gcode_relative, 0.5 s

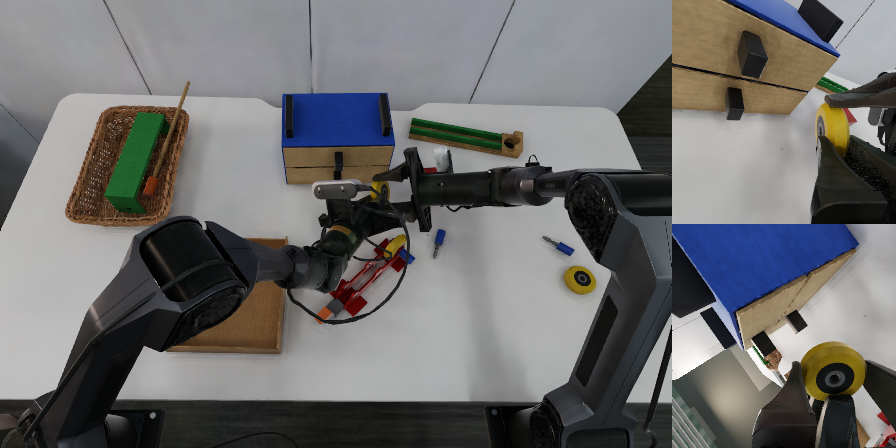R 418 -114 87, 28 82 -50, -56 -28 -78, 58. L 395 -94 92, 79 -49 -38, -27 -83 50, 17. Camera 0 10 733, 47 -4 -88, -2 -100 3

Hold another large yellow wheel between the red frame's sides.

T1 G91 G1 X0.3 Y0.3 Z0.6 A0.0 B0.1 C0.2 S71.2
T2 G91 G1 X-0.6 Y-0.6 Z-1.1 A0.0 B0.0 C0.0 S0.0
